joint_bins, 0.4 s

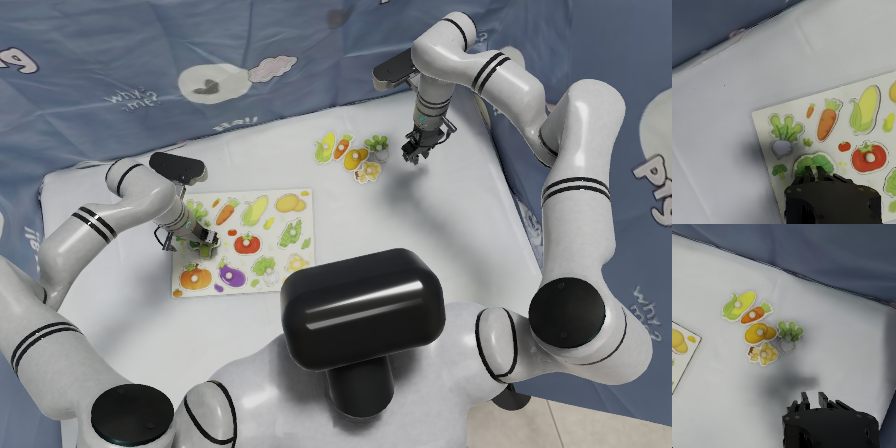R joints 63 83 -127 -53 -102 -90 188, 373 -246 86, -11 -3 -99, 34 -94 -1, 22. L joints -47 -80 135 80 109 76 -200, 321 236 25, -1 0 -100, -45 -89 0, 12. Camera 39 17 950, 26 -7 -96, -24 -97 0

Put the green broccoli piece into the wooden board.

128 128 128 128 128 128 128 86 128 126 129 126 129 126 129 0
